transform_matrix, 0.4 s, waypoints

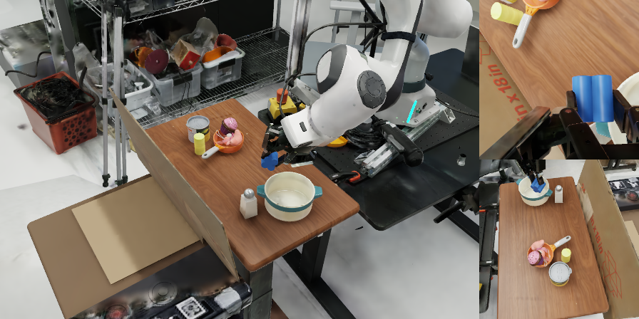R 543 122 131, 23 -54 -81, -66 52 -54, 36. Camera 1020 811 854, -37 -66 -66, -88 48 1
matrix: -0.711 -0.663 0.233 0.543 -0.661 0.517 -0.544 0.122 0.241 -0.541 -0.806 0.131; gripper: 0.036

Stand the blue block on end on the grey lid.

matrix: -0.941 -0.191 0.281 0.554 -0.326 0.741 -0.588 0.038 -0.096 -0.644 -0.759 0.128; gripper: 0.000
